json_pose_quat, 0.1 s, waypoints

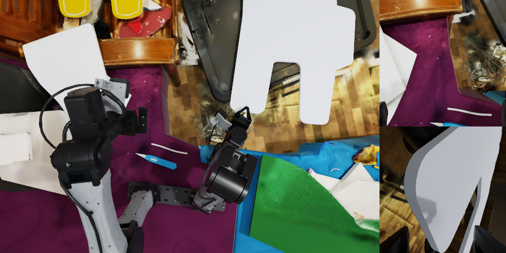R 351 -229 -3, 82 -31 -48, 45 -17 87, 56. L 283 138 317, 48 1 -88, 1 -100 -1, 98. Camera 215 -71 916, 7 5 -100, 11 -99 -5
{"right": {"position": [0.351, -0.229, -0.003], "rotation": [0.419, 0.708, 0.491, 0.287], "gripper": 0.056}, "left": {"position": [0.283, 0.138, 0.317], "rotation": [0.004, -0.969, -0.003, -0.246], "gripper": 0.098}}

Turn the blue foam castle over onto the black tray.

{"right": {"position": [0.325, -0.219, 0.075], "rotation": [0.368, 0.736, 0.510, 0.252], "gripper": 0.057}, "left": {"position": [0.282, 0.138, 0.317]}}
